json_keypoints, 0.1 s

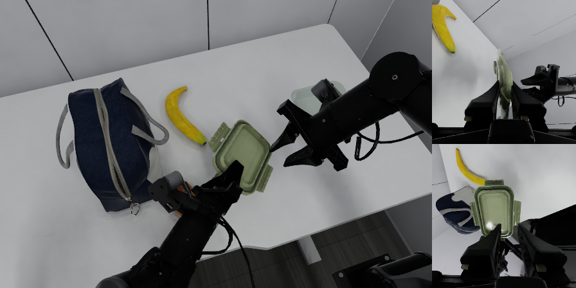R 248 -199 194, 18 50 -85, -70 -54 -47, 31. L 252 -104 169, 68 -72 -17, -24 -44 87, 20. Camera 30 -6 671, 49 -15 -86, -29 -96 0
{"right": {"points": [226.5, -258.6, 295.5, 266.0, -185.0, 205.6, 230.0, -212.9, 181.7]}, "left": {"points": [171.3, -17.5, 190.1, 247.4, -112.3, 186.8, 257.1, -94.8, 151.9]}}

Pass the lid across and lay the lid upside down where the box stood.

{"right": {"points": [228.3, -256.1, 288.5, 267.0, -182.4, 198.4, 232.0, -210.1, 174.8]}, "left": {"points": [171.3, -17.5, 190.2, 249.9, -107.9, 178.2, 254.7, -99.2, 160.8]}}
